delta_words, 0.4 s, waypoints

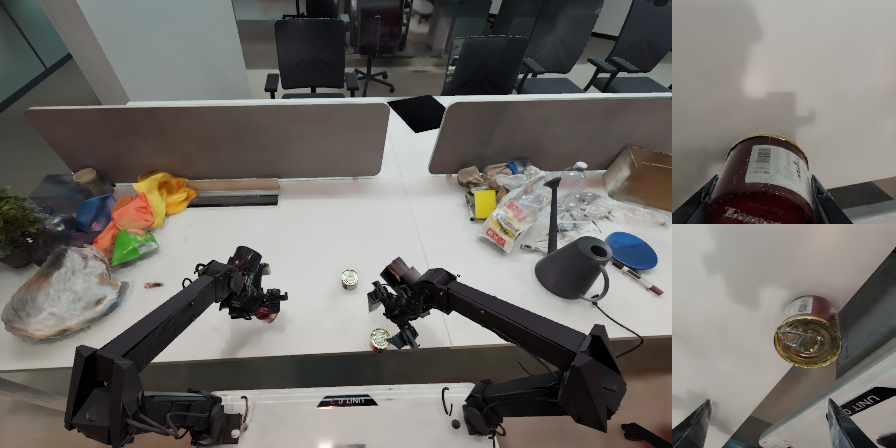R 113 733 296, -35 94 4, 46 20 -86, 70. L -181 749 337, 20 97 15, 98 -21 4, 52. Camera 835, 1 76 65, 100 -1 0

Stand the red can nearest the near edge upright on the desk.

R right 6 down 27 near 10 tipnear 2 ccw 3 tipright 21 open 1 L left 26 down 47 near 12 tipnear 10 ccw 1 tipleft 11 close 40
